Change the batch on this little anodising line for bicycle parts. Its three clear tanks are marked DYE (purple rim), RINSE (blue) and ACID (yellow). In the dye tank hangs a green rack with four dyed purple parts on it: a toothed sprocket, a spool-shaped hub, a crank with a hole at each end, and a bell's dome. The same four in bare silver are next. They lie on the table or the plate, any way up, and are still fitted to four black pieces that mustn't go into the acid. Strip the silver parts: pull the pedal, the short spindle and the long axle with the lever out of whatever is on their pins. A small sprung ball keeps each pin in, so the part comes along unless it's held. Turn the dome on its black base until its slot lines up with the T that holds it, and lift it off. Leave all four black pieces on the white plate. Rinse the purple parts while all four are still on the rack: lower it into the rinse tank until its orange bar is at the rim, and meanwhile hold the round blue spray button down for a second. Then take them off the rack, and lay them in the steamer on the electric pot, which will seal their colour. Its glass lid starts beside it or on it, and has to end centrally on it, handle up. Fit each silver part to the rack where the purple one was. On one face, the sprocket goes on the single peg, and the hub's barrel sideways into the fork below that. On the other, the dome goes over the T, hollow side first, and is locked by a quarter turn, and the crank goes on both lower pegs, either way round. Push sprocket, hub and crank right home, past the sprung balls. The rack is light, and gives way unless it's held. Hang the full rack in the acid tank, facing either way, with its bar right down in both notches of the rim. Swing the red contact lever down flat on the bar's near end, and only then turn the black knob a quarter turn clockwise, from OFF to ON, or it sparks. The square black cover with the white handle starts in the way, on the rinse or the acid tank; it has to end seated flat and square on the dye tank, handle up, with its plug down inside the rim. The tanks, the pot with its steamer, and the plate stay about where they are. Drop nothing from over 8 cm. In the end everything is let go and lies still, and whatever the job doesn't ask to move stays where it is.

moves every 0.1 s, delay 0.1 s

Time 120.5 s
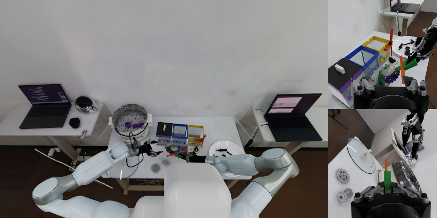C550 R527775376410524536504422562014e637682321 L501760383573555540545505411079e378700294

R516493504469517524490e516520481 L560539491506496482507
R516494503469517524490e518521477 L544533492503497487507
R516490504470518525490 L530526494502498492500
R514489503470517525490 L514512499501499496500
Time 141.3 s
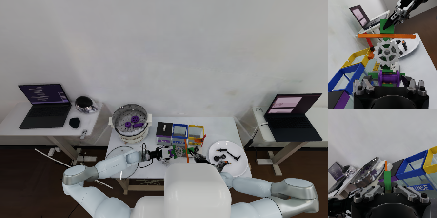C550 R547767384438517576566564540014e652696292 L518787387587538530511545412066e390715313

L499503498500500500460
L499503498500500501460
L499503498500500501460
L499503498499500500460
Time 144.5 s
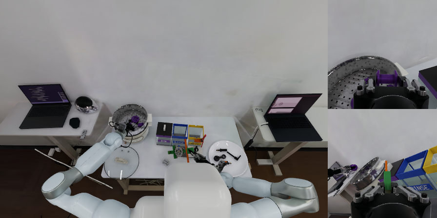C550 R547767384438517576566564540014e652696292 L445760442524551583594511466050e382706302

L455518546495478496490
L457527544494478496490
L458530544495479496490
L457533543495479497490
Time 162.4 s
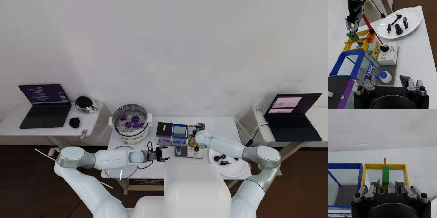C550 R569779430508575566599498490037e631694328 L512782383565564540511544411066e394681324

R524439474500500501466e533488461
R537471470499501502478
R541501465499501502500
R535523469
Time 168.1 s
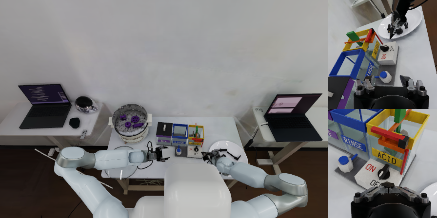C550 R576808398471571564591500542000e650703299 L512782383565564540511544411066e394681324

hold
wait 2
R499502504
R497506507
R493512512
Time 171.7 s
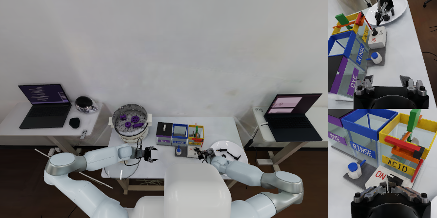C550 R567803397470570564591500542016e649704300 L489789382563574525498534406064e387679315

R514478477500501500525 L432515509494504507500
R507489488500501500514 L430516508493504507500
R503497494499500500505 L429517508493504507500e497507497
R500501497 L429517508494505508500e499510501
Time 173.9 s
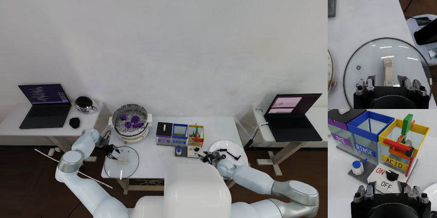C550 R572795390471571564591500541050e653699289 L414813387541591492478501402054e391692321

L507517494
L503508498499500500460
L500504498499500500460e499507498
L499501499500500501460e498505496
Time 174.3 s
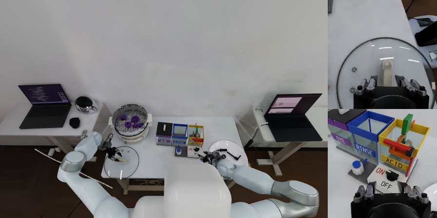C550 R572795390471571564591500541050e653699289 L416819386541591491480500402044e392695322

L499500500500499500476
L500500500500500500480
L500500500500500500480
L499500500500500500480
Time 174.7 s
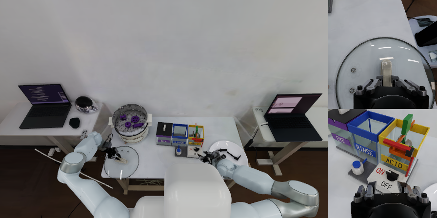C550 R572795390471571564591500541050e653699289 L416819386541591491480500402021e391696321

hold
L499495500
L500490500
L500478501
L502468502
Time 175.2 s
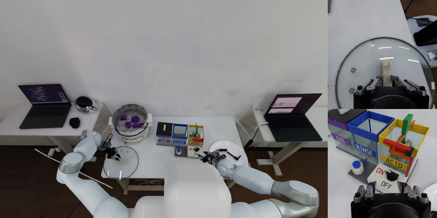C550 R572795390471571564591500541050e653699289 L415818385540591490480499402021e391696321

L503456493502492496490
L504448484503485492490
L505443475503481488490e466492423
L509439474504480487490e472501415
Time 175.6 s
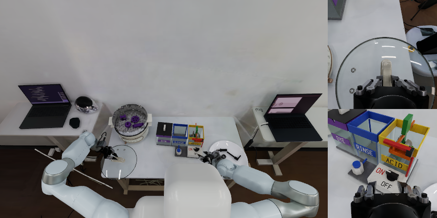C550 R572795390471571564591500541050e653699289 L414801379546589498495500400021e381689303

L510437474505479487490
L510436474505480487490
L510438476505480487490
L509440480505479488490
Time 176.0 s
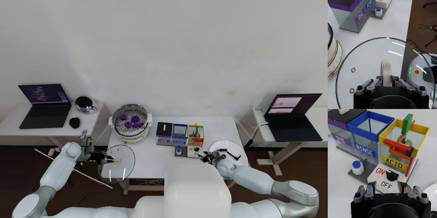C550 R572795390471571564591500541050e653699289 L415779367558580517526501403021e374691270

L510448494505479490490
L511455506505479491490e510507456
L512465523505479494490e506500476
L511476531503478497490
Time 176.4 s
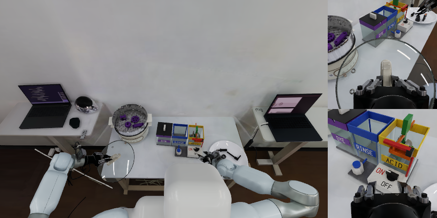C550 R572795390471571564591500541050e653699289 L416762366558571540556500417021e376697248

L515486545502478498490
L517490556502478499490
L519494561501479500490
L519495561501479500490e491484549
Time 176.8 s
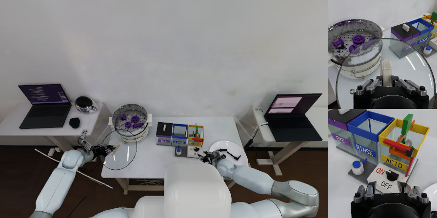C550 R572795390471571564591500541050e653699289 L419758386542569559581500442021e375696252

L518495562501479500490e493482557
L517497561501479500490
L516497559499478500490
L512496560498477499490
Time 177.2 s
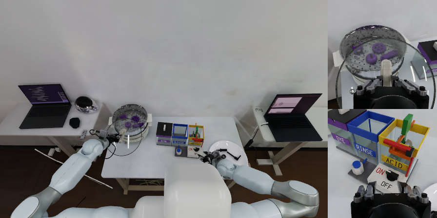C550 R572795390471571564591500541050e653699289 L425758410520570568596500472021e374690276

L509493559497477499490
L506492557496476499490
L503492555494476498490
L503492554493475497490
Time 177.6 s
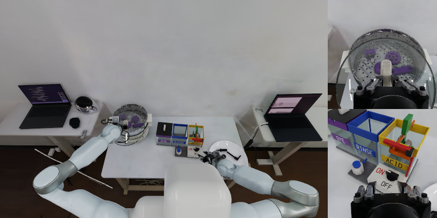C550 R572795390471571564591500541050e653699289 L429759431498576565600498506021e382688306

L498492553491474497490
L498491551490474496490
L496491550490474496490
L494492549490474496490
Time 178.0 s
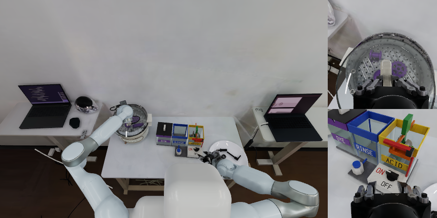C550 R572795390471571564591500541050e653699289 L430759447482584551593498536021e399685330

L494494537493480497490
L492495526495485498490
L491497512497491499490e529509515
L495497505500496499490e509507504
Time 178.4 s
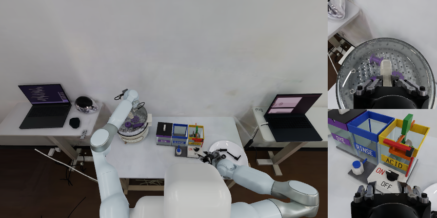C550 R572795390471571564591500541050e653699289 L430758462473590533579501561021e425686348

L498499501
L500498501
L501497502
L501497501
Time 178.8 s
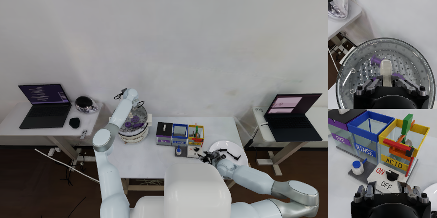C550 R572795390471571564591500541050e653699289 L429758462473591532578501563021e427687349

L501498501
L501498501
L500498501
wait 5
L500503500
L500506499
L500512498
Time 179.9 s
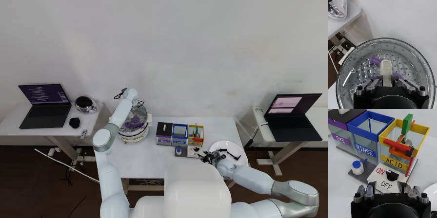C550 R572795390471571564591500541050e653699289 L429758463474591533578500563021e427688349

L500518497501499501490
L500520497e496515498
L500519497e499516499
L501515498
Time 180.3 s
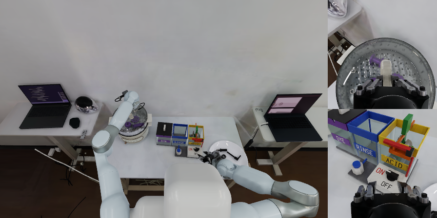C550 R572795390471571564591500541050e653699289 L429762463472590534577500563021e426690349

L501511499
L500506499499500500530
L499504499499500500530
L499503499499500500526
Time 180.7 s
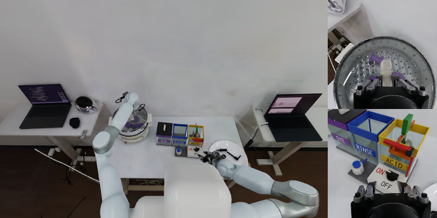C550 R572795390471571564591500541050e653699289 L429765463473590534577499563032e426693349

L499504498499500500509
L501504498
L501505498
L500504498
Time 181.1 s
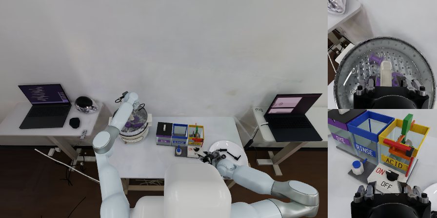C550 R572795390471571564591500541050e653699289 L429765463473590534577499564050e426693349

L500504498
L500503499
L500502499
hold
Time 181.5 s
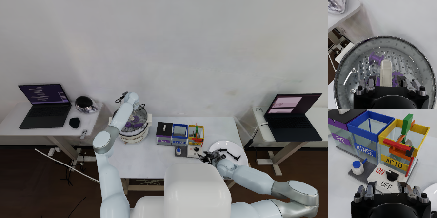C550 R572795390471571564591500541050e653699289 L429766462473590533577499563050e426693349

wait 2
L501492498
L503484495
L508465493
L512452491
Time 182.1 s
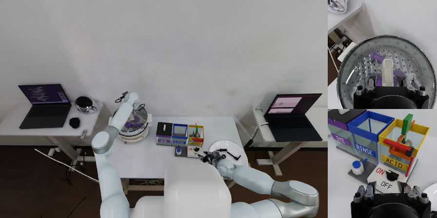C550 R572795390471571564591500541050e653699289 L430763460473591532577501564050e425691348

L514445491
L514445491
L510457493
L508469496e496492498
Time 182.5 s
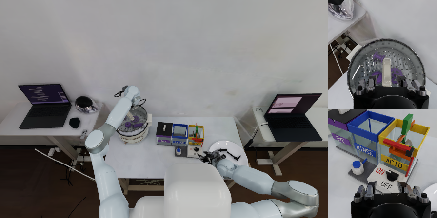C550 R572795390471571564591500541050e653699289 L434744455473591532577501563050e422684347

L503485498e497499499
L502493501
L500498501
hold
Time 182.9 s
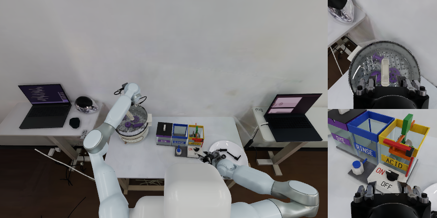C550 R572795390471571564591500541050e653699289 L435739455473591533577500563050e421683346

hold
hold
hold
hold
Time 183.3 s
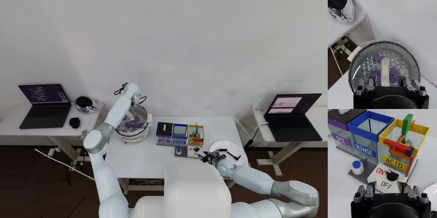C550 R572795390471571564591500541050e653699289 L435738455473591533577500563050e421683346

hold
hold
hold
hold
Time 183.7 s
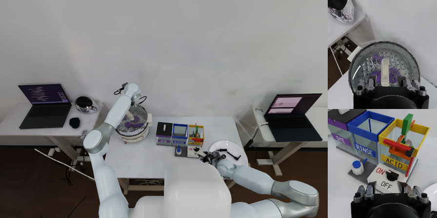C550 R572795390471571564591500541050e653699289 L435738455473590533577500563050e421683346

hold
hold
hold
hold
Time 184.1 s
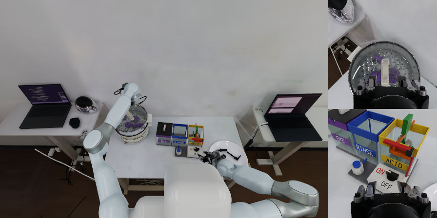C550 R572795390471571564591500541050e653699289 L435738455473590533577500563050e421683346

done
